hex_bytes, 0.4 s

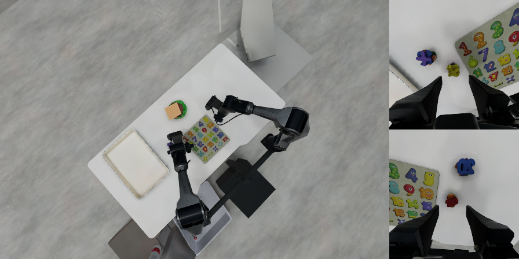R 157 867 198, 0 100 1, 60 0 80, 56. L -74 873 -11, 0 100 -1, 96 0 28, 57. Camera 943, 0 99 12, 100 0 0

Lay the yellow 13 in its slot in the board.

7FC7F28328197FA4CC8BF81A80591C7F68057EC879
